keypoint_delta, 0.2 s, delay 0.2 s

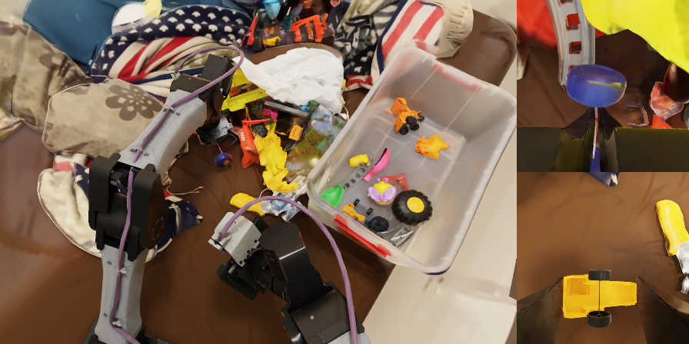R -31 653 104, -62 64 46, 58 -3 82, 67. L -116 738 410, -14 94 31, 87 -3 49, 3. Camera 770, -1 92 40, 100 1 0

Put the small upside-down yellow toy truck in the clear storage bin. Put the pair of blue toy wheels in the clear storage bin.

R500500500523499533477501467 L495419493512496509519499514
